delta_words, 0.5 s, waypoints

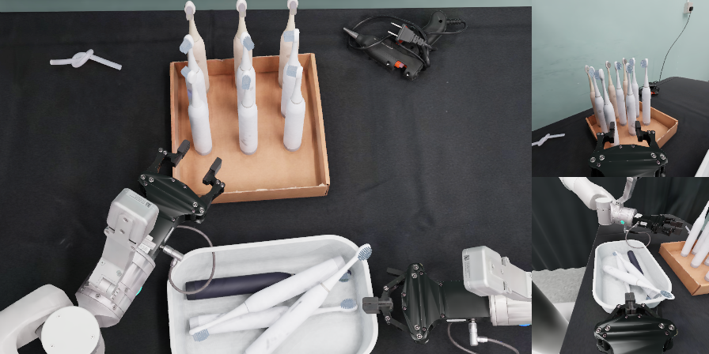R 125 902 199, -96 29 2, 3 1 100, 0. L -84 864 366, 48 10 87, 87 8 -49, 37. Camera 978, 0 93 37, 100 0 0

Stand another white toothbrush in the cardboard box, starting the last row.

R right 0 L right 84 down 1 near 101 tipnear 22 cw 3 tipleft 23 close 18
